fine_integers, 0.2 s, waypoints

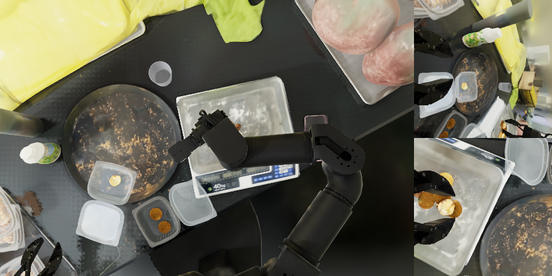R 384 -225 131, -1 1 -100, 98 21 -1, 44. L 285 331 217, 62 -53 -57, -65 -76 0, 43. Camera 319 -188 1396, 5 -2 -100, -42 -91 0
38449,-22485,13107,-19644,-24335,75,4448,28505,33077,21652,23828,-8727,12379,4314

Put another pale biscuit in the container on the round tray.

38374,-22444,12429,-19607,-24344,103,4378,28520,33090,21655,23819,-8721,12392,4364
